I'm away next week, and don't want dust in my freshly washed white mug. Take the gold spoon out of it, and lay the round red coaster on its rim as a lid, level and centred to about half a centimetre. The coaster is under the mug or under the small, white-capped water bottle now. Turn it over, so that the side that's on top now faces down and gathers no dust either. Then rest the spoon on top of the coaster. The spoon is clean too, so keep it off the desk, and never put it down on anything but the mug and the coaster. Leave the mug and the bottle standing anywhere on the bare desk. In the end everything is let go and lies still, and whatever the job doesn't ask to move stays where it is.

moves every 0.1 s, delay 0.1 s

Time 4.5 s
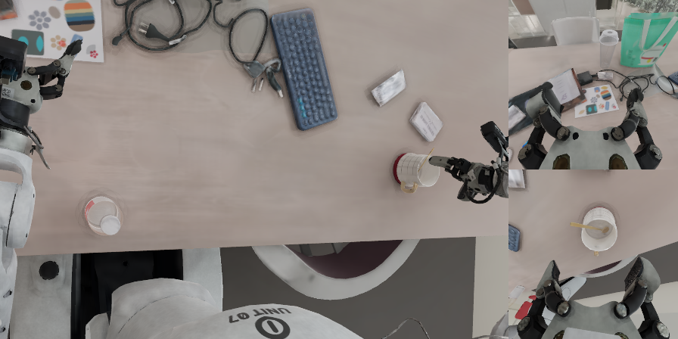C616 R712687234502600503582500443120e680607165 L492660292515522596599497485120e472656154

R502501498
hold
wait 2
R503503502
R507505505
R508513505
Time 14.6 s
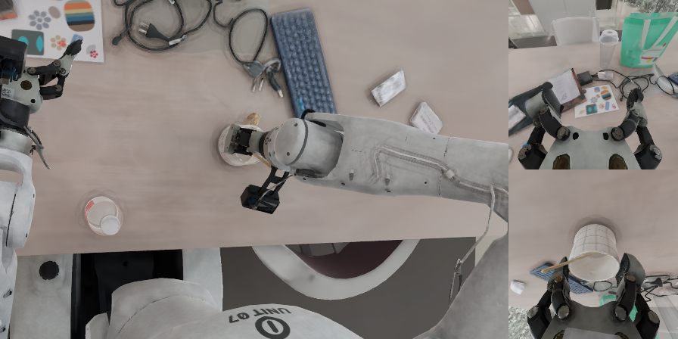C616 R591707251499600497403500526091e635578236 L492660292515522596599497485120e472656154

R500500499500500500528
R501500500500500500509
hold
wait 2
R501492500
R501484500
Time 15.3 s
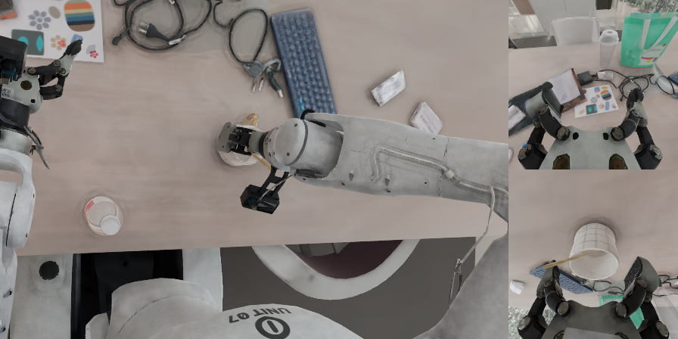C616 R591706251499600497403500526119e636576235 L492660292515522596599497485120e472656154

R503471500500503500500
R504463500500506500500
R509465501501512501500
R514472500501516501500e514475482
R521479498501519500500e513478482
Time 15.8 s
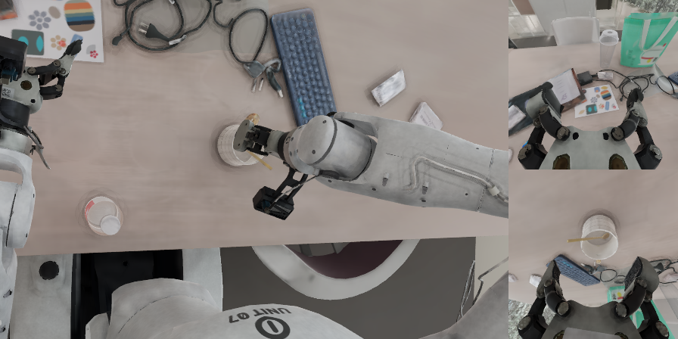C616 R595691249497600496409499542119e642567229 L492660292515522596599497485120e472656154

R526483499501519499500
R531490497501519500500
R535495496501520500500
R522498496500512500500
R521499497500512500500e509495489
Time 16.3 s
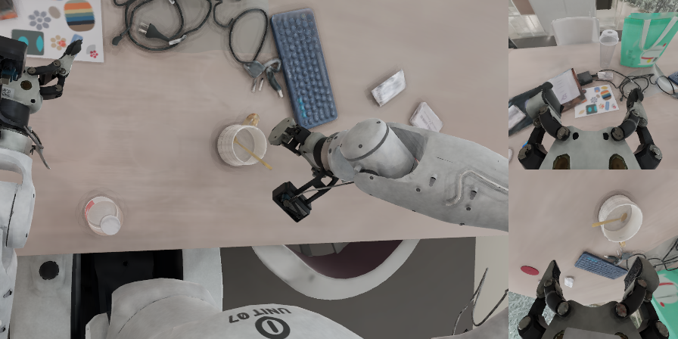C616 R609686248497600498426499568119e652562219 L492660292515522596599497485120e472656154

R530499496500517500500e514495484
R524499498500512499500
R523499497500512500500
R530499496500517500500
R523499497500512500500
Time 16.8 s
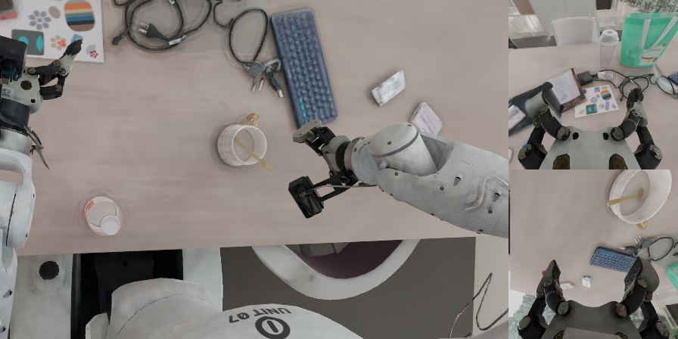C616 R622686245497600498447500585119e658561212 L492660292515522596599497485120e472656154

R523498498500512500500
R531498496500517500500
R523499498500512499500
R523499499500512500500
R531500498500517500500
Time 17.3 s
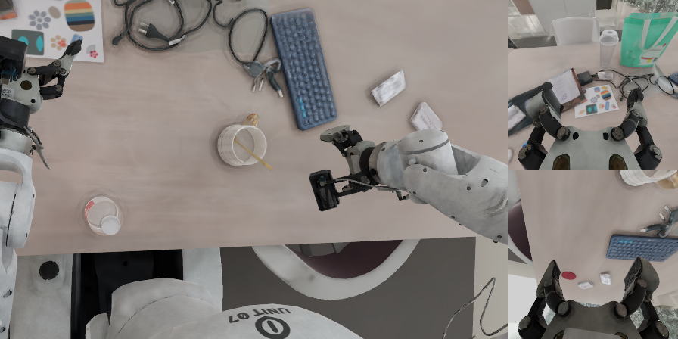C616 R633686244496600499467500594119e664561204 L492660292515522596599497485120e472656154

R524500498501512499500
R523500499501512499500
R530500497500517500500
R524500499500512500500
R524500499500512500500
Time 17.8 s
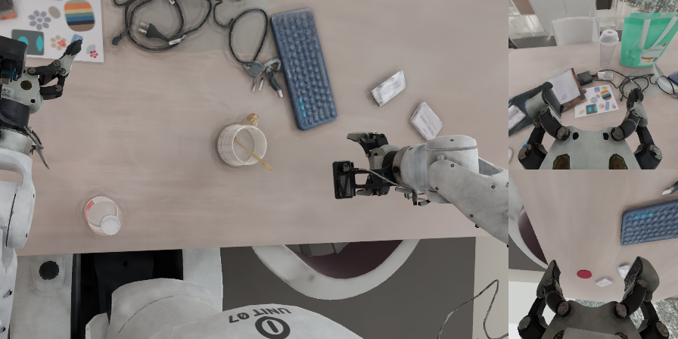C616 R646686242496600500491500600119e668561196 L492660292515522596599497485120e472656154

R531501498500517500500
R524501499500512499500
R524500499500512499500e507504488
R531501497500517500500e508505485
R523501498501512500500
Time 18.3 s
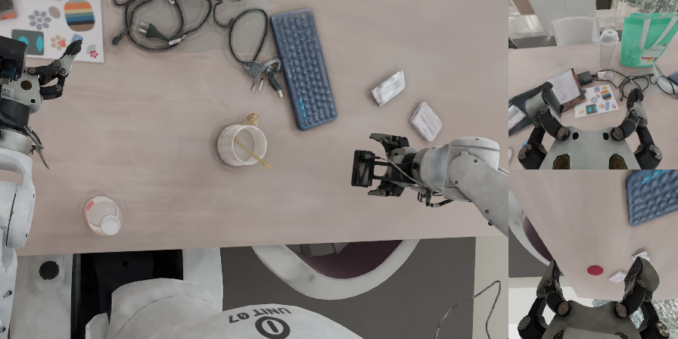C616 R660687240496600500518500598119e670562191 L492660292515522596599497485120e472656154

R524500499500512500500
R531500498500517500500
R524500499500512499500
R523503498500512499500
R530505498500518500500
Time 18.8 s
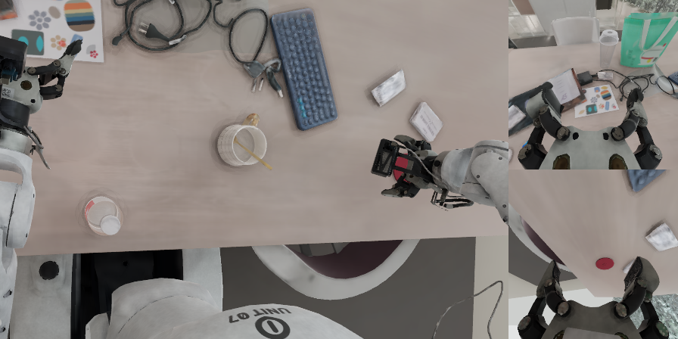C616 R671687240496600502539500592119e672564188 L492660292515522596599497485120e472656154

R537508497500521499500
R536509498500520499500
R535511496499520500495e509518495
R535511496499520500495e509520495
R533511498500520500494
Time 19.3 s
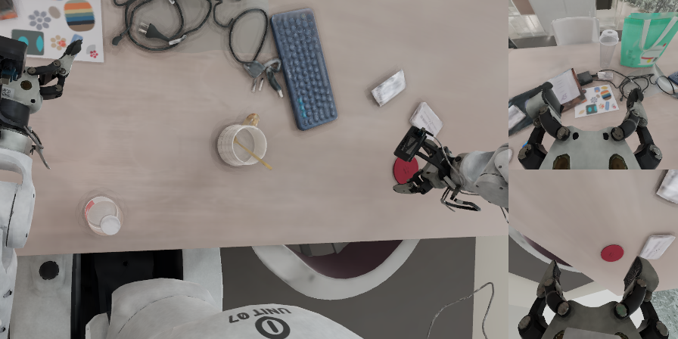C616 R689692238497600503571500571115e675570187 L492660292515522596599497485120e472656154

R534511499500520500500
R534511498499520500500
R534511497499520500500
R529514498500520499500
R524517497499520499500
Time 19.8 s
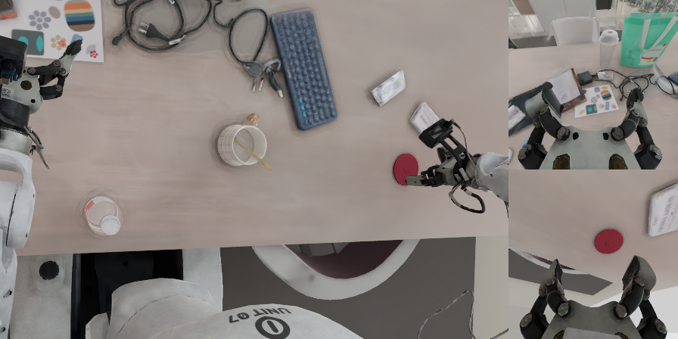C616 R705697238499600504592500540112e678580187 L492660292515522596599497485120e472656154

R518519497499519500494e504525502
R514519497499517500494e502521504
R508515497500512501500
R507512497499509500500
R507511498499509500500
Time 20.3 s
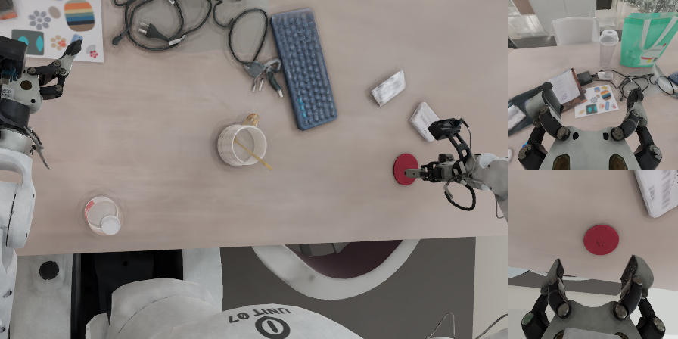C616 R712705237499600504599501514107e679588189 L492660292515522596599497485120e472656154

R507509499499507500500
R506508499500506499500
R504507499500505499500
R502504500500504500500
R503504501500504500500
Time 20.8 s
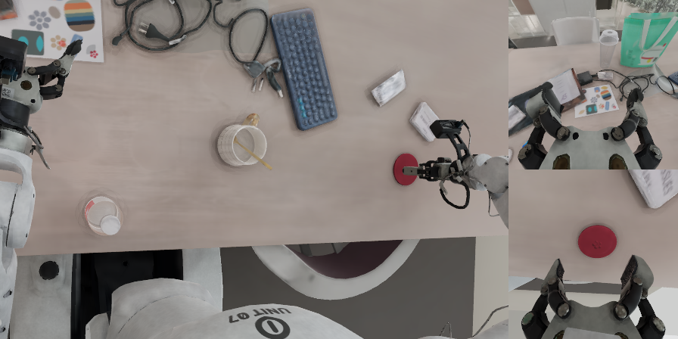C616 R714708237500600504600500503107e678591192 L492660292515522596599497485120e472656154

R504505500500505500500
R504505499499504500500
R502503500
hold
hold
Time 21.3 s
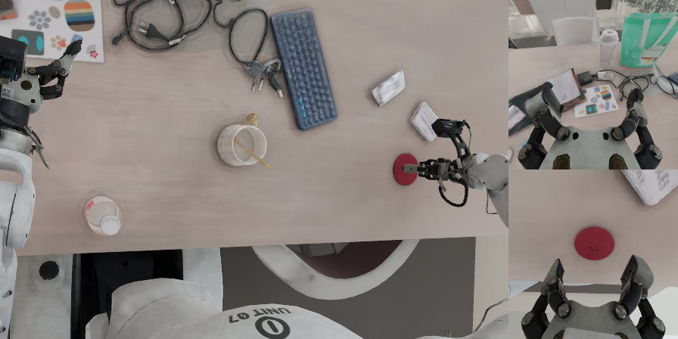C616 R715710237500600503600500498107e677593195 L492660292515522596599497485120e472656154

hold
hold
R500507499500500500495
R500514498500500500495
R500512497
R500510497
